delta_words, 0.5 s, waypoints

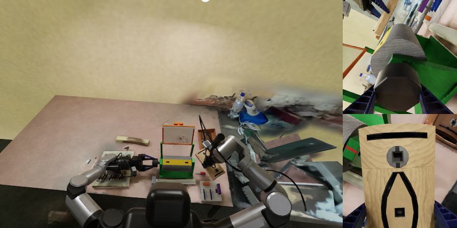R 259 889 460, -9 95 29, 87 -6 49, 84. L -85 972 497, 100 -1 -1, 0 89 -45, 54. Camera 1077, 2 71 70, 100 -3 0

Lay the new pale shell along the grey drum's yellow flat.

R left 61 up 22 near 14 tipaway 2 ccw 14 tipright 2 close 16 L right 0 tipaway 0 close 25
